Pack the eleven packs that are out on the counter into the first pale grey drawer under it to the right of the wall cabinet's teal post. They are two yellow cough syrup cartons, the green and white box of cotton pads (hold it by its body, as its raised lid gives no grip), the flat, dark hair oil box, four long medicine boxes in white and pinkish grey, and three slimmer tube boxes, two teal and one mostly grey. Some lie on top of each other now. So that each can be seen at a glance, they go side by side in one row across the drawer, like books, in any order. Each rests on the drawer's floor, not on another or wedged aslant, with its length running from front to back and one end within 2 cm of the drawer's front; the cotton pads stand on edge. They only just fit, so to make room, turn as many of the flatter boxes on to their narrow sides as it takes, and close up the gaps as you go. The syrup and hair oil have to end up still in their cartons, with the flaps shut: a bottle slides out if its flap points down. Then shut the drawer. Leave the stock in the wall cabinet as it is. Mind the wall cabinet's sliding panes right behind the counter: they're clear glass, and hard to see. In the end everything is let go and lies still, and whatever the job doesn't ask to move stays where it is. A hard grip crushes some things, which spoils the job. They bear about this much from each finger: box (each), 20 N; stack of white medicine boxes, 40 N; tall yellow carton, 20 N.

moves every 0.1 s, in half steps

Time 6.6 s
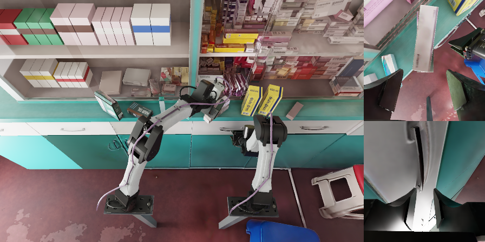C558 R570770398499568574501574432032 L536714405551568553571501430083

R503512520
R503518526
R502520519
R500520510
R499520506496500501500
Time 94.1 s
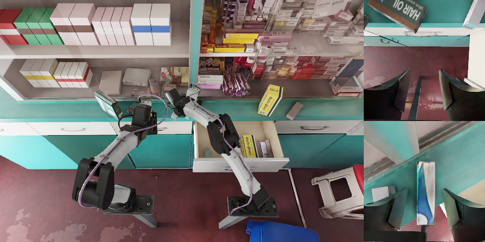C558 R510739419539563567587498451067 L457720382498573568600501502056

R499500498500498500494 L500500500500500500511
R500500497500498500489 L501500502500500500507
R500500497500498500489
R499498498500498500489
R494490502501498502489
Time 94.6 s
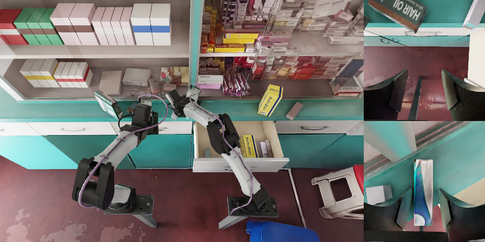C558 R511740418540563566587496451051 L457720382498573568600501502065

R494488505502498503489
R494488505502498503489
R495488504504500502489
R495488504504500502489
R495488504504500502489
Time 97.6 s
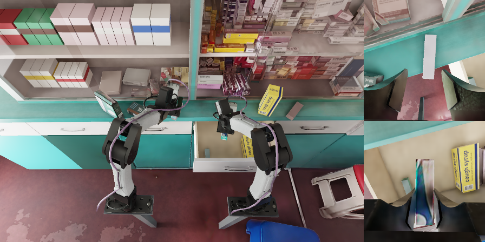C558 R553739385517587547597493478029 L487724414523564573595499470065

R550558476481474512500 L530512535510512497500
R551558475481474512500 L525510529509510498500
R550558476481474512500 L521510524507508499500
R546562474481474512500 L518508519507506499500
R529556475483478511500 L515502516507506499500
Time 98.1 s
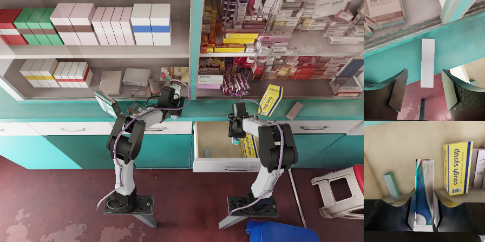C558 R568747381508591540599496489029 L489729417525565572594499467065

R522560473482480509500 L516500513506506498500
R516562472479482509500 L513498513506504498500
R519564470479484509500 L513498513506504498500
R518560468481488508500 L511500511506504498500
R512554470483488508500 L513500510506504498500
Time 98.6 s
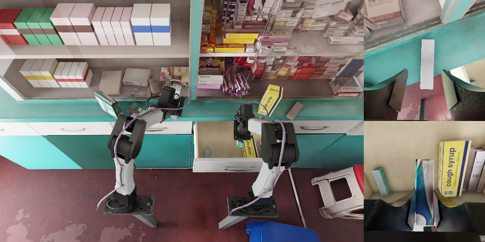C558 R574751379504593536600497496029 L489729418526565572594499467065

R506550472483490508500 L513498510506504498500
R505550473483490508500 L511498511507504499500
R505550473483492508500 L511498511506504498500
R505550473483494508500 L511498511506504498500
R505548473483494508500 L510498510504504499500
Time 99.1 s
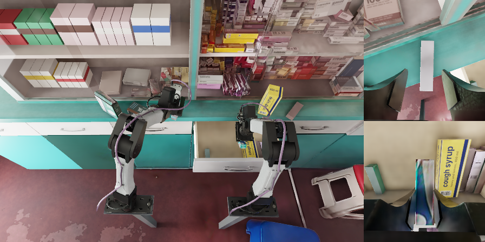C558 R577753378503594534600497500029 L490730418526564572594499467065

R500544474485494510500 L508498507
R495538478486496508500 L505496503
R492536481488496507500
R491536479488498507500
R491536479488498507500
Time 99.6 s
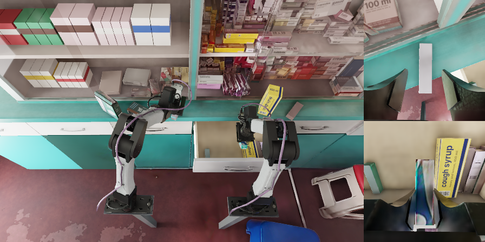C558 R578754377502595532600498501029 L491729419527563573594500465065

R491536479488498507500
R492530481488498507500
R494518487494500505500
R498506494
R499502496
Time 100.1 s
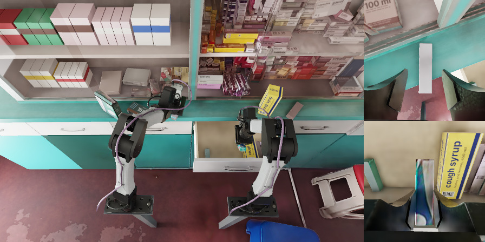C558 R577759375498596528600501503029 L491729419527563573594500465065

hold
hold
hold
hold
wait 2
R501524502500500500508 L502510503
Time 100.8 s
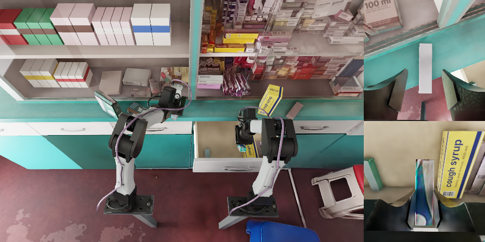C558 R577759375498596528600501502029 L491729419527563573594500465065

R500548503 L505518506497500502500
R500570503 L505524506
R500580503 L505528506494500502500
R502574509 L501528502494500502500
R501566514506500501500 L501526504
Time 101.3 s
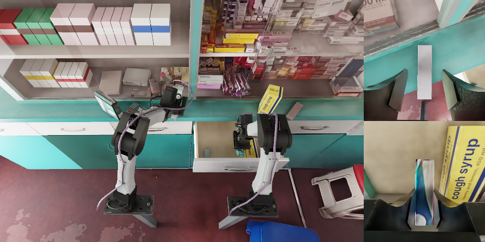C558 R577772373498597524600501502029 L492733421527564572594500465065

R502552509507500499500 L501526502494500502500
R501542502507500499500 L501526502
R502532493506500501500 L500522503
R503530490 L500520500
R501528489 L500516500497500502500
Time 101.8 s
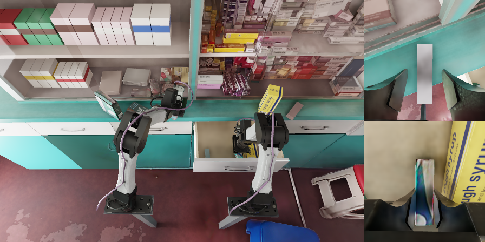C558 R577781371498597526600502502029 L492737421526566570594500465065

R501526489 L501512502
R501524489 L501508502
R501518492 L500508500
R501516492 L499510498
R503518490 L499510498
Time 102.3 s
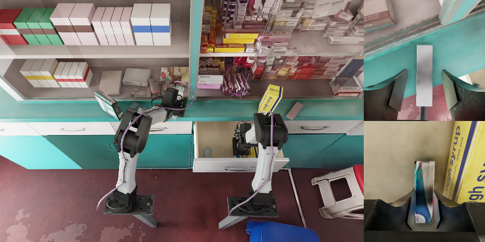C558 R577783369498596528600502501030 L493737422526566570594500465065

R503520488 L499508498
R503522485 L499504498
R502518486
R501512489
R501510489
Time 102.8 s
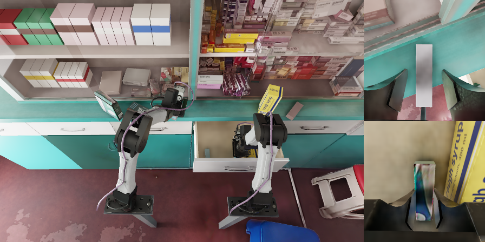C558 R577786369498596529600502501030 L493738421526567570594500465065

R501508489
R501508489
R501508489
R501508489
R501506492
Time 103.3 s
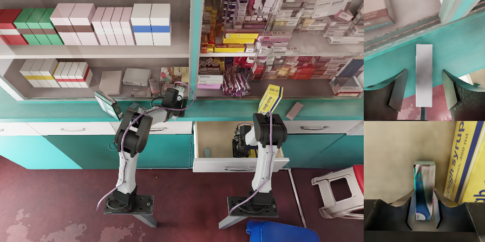C558 R577786368498596529600502502030 L493738421526567570594500465065

R501504492
R501502492
R499500493
R501500494
R501500494
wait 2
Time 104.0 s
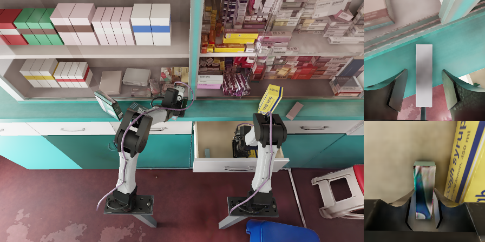C558 R577787368498596528600502502029 L493738421526567570594500465065

R500498500499500498514 L499500498500500500494
R500498500500500500510 L499500498500500500494
R500498500500500500506 L499500498500500500489
L499500498500500500489
L499500498500500500489
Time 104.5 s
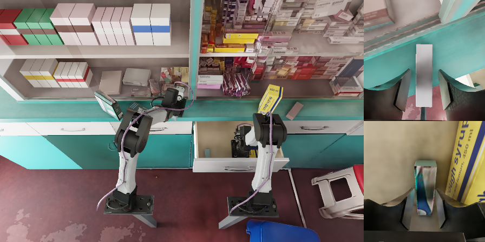C558 R577787367497596528600502502040 L493738421526567570594500465051

L499500498500500500489
L499500498500500500489
L499500498500500500489
L499500498500500500489
L500500500500500500489
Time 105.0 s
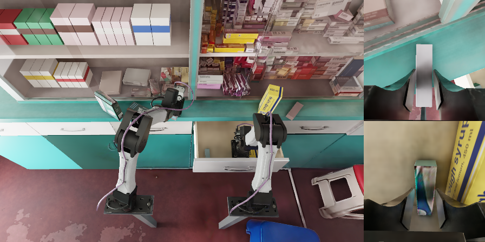C558 R577787367497596528600502502040 L493738421526567570594500465030

L500500500500500500489
L500500500500500500489
L499500498500498500489
L500500500500498500489
L500500500499500498494
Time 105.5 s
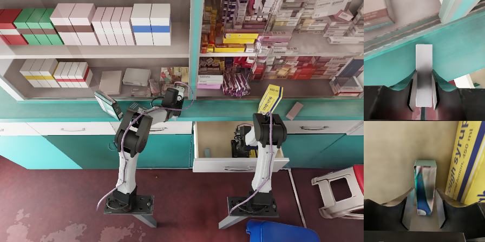C558 R577787367497596528600502502040 L493738421526567570594500465024

L500500500499500498494
R501472502 L501480492499500498494
R501446502 L499460486500498500504
R501420504 L505442471497498500500
R501404514 L512426457
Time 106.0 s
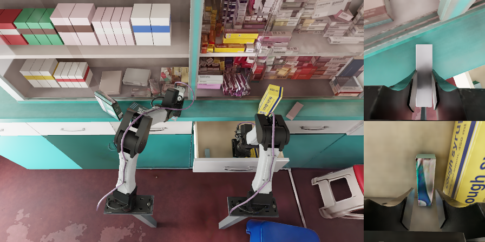C558 R577782366497596526600502502040 L493738420526568569593500464024

R503414510 L529424444494494499500
R506428498 L540432435492488499500
R508442494497502500500 L543452428489484499500
R522446503502506499500 L543474428486482501500
R535444516506508498500 L541482432486478501500
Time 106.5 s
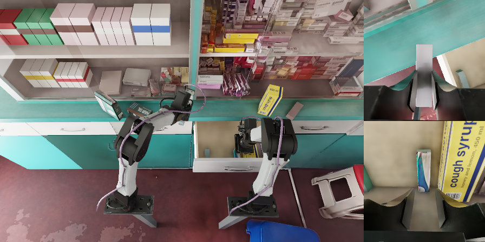C558 R579768367498596528600502501040 L504732406524574563594500465024

R545442525510510497500 L543482435486476501500
R537452527512508499500 L529474456492478499500
R544446539518510496500 L534480466493476498500
R554440549522514495500 L538494467490476497500
R569432558526518495500 L547508463487474500500
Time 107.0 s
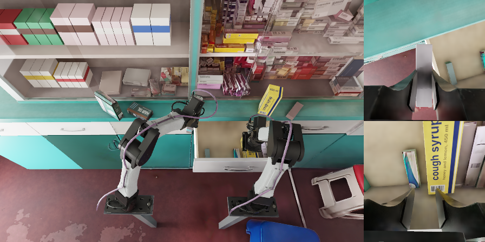C558 R588762367502595531600501492040 L513732396518578560596499472024

R557438557523514494500 L538516470488478501500
R556438555525514493500 L535542467484478505500
R558436554525514493500 L531558468481478508500
R570428557528518490500 L539564472479476506500
R560432557527516492500 L528550478484478505500
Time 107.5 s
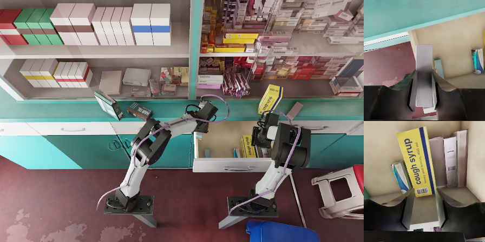C558 R598756371508592537598499481040 L523738391514583555598498478024

R560428560528516490500 L529552472484480505500
R563426560528518490500 L530556474484478505500
R572420563533522490500 L539564475482476506500
R563426557531520491500 L527558476483480508500
R562422563531520491500 L519556472485482510500
